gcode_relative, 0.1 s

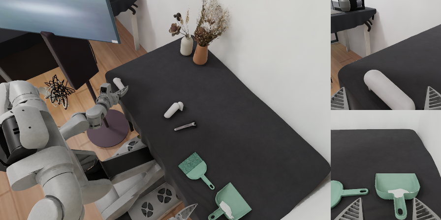R 330 -424 145, 85 0 -53, 0 -100 0, 68. L 370 395 51, 61 66 -44, 74 -68 0, 112. Camera 150 -450 1113, 29 44 -85, 83 -55 0

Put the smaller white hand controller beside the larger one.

T1 G91 G1 X0.0 Y0.0 Z0.0 A0.0 B0.0 C0.0 S70.4
T2 G91 G1 X7.1 Y6.2 Z-8.8 A-1.1 B0.6 C0.5 S114.1
